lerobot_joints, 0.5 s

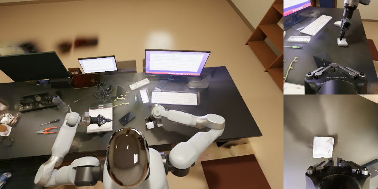R joints -3 38 -59 115 -49 35 -53, 396 -110 54, 17 28 -95, -26 94 23, 9. L joints 68 -34 -25 -102 -23 17 71, 402 170 150, 14 -82 -56, -99 -17 0, 0. Camera -104 -43 1278, 54 -4 -84, -10 -99 -2
{"right_j1.pos": -3.2, "right_j2.pos": 37.5, "right_j3.pos": -58.6, "right_j4.pos": 114.7, "right_j5.pos": -48.8, "right_j6.pos": 34.6, "right_j7.pos": -53.3, "right_grip.pos": 9, "left_j1.pos": 67.5, "left_j2.pos": -33.9, "left_j3.pos": -25.4, "left_j4.pos": -101.8, "left_j5.pos": -23.0, "left_j6.pos": 16.8, "left_j7.pos": 71.4, "left_grip.pos": 0}

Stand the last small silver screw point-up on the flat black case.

{"right_j1.pos": -1.0, "right_j2.pos": 39.3, "right_j3.pos": -60.9, "right_j4.pos": 109.7, "right_j5.pos": -43.1, "right_j6.pos": 36.3, "right_j7.pos": -54.5, "right_grip.pos": 9, "left_j1.pos": 67.5, "left_j2.pos": -33.9, "left_j3.pos": -25.4, "left_j4.pos": -101.8, "left_j5.pos": -23.0, "left_j6.pos": 16.8, "left_j7.pos": 71.4, "left_grip.pos": 1}
